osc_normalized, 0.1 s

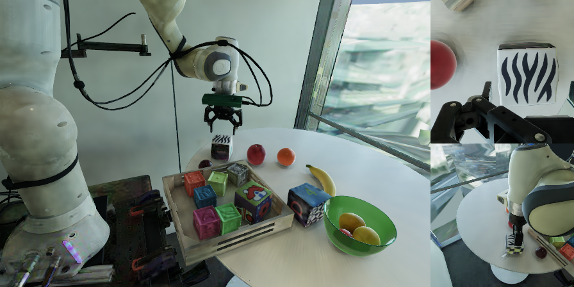R 503 250 110, -1 0 -100, -82 57 0, 87. Camera 188 -454 480, 33 82 -48, 93 -36 2

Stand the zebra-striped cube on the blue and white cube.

[-0.002, 0.002, -0.059, -0.002, 0.002, 0.007, -1.00]
